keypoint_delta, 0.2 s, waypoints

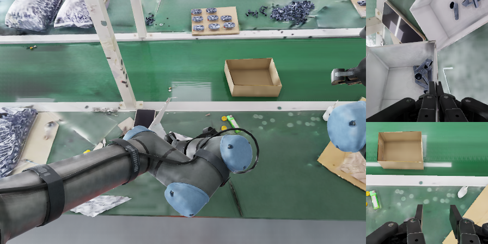R 391 523 473, -1 83 55, 100 2 -2, 36. L -93 706 364, -59 72 37, 32 62 -71, 3. Camera 851, -4 83 56, 100 5 0

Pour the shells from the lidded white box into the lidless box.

R500500500495500500504500500 L516511507477482498483487492
